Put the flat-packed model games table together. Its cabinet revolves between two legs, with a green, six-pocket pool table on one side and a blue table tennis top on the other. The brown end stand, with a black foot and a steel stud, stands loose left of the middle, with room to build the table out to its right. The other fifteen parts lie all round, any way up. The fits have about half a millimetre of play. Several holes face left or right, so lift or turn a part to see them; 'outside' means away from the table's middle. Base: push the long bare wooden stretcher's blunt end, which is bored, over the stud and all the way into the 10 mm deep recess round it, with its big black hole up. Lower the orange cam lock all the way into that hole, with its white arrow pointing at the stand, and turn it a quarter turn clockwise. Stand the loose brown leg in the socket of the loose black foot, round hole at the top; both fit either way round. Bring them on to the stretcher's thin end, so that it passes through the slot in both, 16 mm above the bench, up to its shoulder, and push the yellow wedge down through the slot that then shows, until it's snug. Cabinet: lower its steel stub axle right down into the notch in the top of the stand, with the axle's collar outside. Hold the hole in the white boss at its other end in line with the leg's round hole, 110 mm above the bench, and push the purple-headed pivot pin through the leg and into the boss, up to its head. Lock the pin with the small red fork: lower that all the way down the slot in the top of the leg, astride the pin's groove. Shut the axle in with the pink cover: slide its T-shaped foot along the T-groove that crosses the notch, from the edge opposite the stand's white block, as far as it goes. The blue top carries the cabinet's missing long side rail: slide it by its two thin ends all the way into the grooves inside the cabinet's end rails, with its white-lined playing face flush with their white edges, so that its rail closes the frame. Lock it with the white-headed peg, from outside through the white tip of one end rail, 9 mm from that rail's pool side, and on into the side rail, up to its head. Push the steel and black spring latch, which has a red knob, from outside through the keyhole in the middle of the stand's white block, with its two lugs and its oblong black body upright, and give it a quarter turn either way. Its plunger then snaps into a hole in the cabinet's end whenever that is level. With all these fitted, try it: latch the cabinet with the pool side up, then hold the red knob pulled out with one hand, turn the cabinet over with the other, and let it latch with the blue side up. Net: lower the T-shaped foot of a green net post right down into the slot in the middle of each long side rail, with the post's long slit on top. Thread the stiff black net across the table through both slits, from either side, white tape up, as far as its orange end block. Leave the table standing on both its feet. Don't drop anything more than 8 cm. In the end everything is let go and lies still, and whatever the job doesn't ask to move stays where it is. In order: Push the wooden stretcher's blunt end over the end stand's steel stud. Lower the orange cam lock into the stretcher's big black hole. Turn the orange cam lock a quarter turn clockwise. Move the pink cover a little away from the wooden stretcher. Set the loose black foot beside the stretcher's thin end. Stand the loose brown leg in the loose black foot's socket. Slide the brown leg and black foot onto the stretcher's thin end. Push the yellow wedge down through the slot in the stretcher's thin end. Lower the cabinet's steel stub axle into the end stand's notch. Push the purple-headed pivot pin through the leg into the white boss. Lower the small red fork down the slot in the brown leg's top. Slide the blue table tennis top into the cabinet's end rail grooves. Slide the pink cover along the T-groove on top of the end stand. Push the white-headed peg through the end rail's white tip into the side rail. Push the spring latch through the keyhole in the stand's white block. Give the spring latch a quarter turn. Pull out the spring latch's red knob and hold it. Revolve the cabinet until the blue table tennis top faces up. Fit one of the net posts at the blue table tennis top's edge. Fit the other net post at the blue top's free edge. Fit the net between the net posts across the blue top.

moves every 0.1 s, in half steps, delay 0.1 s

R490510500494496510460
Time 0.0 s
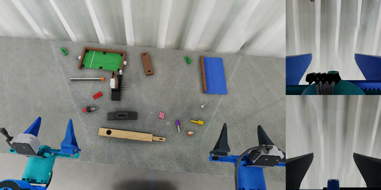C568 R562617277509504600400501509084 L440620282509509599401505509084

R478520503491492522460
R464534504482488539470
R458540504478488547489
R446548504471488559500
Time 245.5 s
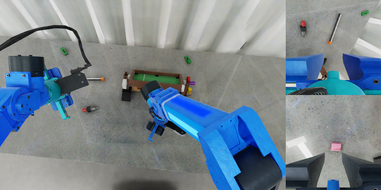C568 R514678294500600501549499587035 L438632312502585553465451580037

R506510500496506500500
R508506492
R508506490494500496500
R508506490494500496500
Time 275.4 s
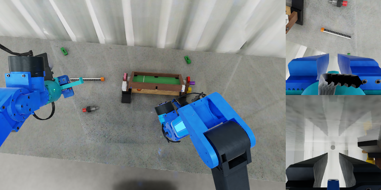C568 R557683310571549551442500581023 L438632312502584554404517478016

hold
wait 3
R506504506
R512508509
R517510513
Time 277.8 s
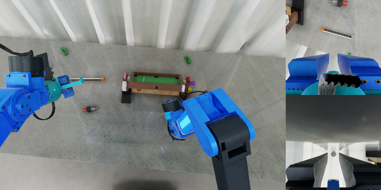C568 R562687313571549551441500581023 L438632312503584554404517478016

R500500500500500500477
R500500500500500500490
R500500500500500500491
R500500500500500500491
R500500500500500500491
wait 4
R500480500
R500460500
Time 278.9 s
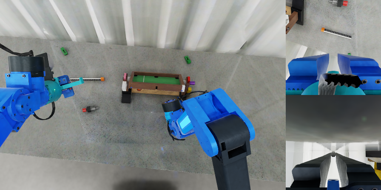C568 R562687313571549551441500581010 L438632312503584554404517478016

R504446498502486498490
R510446494502472494490
R516446491504448490491
R516440497505430488490
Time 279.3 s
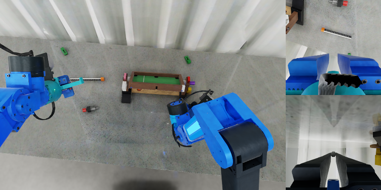C568 R564679311565548559432502574010 L438632312503584554404517478016

R512434503509420484491
R504430508511416483490
R494432508511414481490
R490436508511414481490
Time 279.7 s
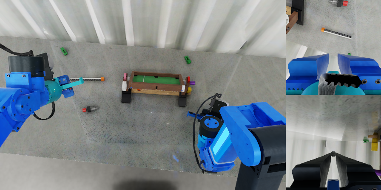C568 R568670308535543583407507535010 L438632312503584554404517478016

R482442507511414481491
R476450505509412482491
R466460505505412480491
R460468504503412482491
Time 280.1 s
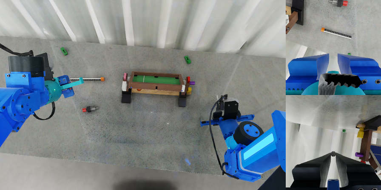C568 R568659310488537592404518480010 L438632312503584554404517478016

R452476504503414482491
R448482504501414484491
R442484507501414484491
R438484507501416486491
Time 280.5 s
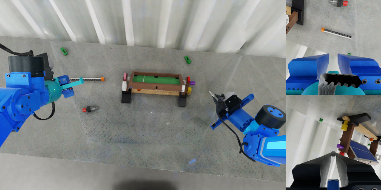C568 R562655313451538579425528440010 L438632312503584554404517478016

R438488505501420488491
R436492505500422490491
R442496501498434492491
R448494496500444494491
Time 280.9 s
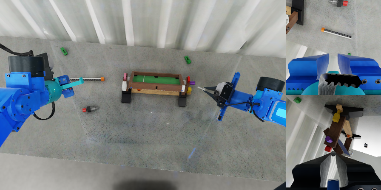C568 R553653318424544548465535413010 L438632312503584554404517478016

R460492494500456496491
R466490495500464498491
R480492495498480502491
R490496492498492502491
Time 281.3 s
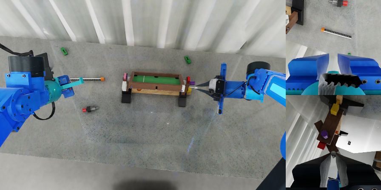C568 R546652319416547526492537407010 L438632312503584554404517478016

R496496494
R496496498
R496496498
R498496498
R498496498
R498496498
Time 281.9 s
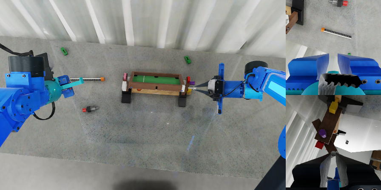C568 R546652318416547525492536407010 L438632312503584554404517478016

R498496498
R498496500
hold
R496498500
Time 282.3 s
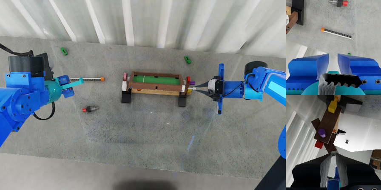C568 R545652318415547525492536407010 L438632312503584554404517478016

R494498500
R492498500
R492496502
R492496502
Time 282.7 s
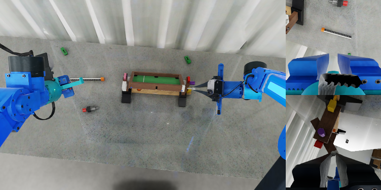C568 R545652318415546525492535407010 L438632312503584554404517478016

R492498502502502500491
R494498502
R496498502
hold
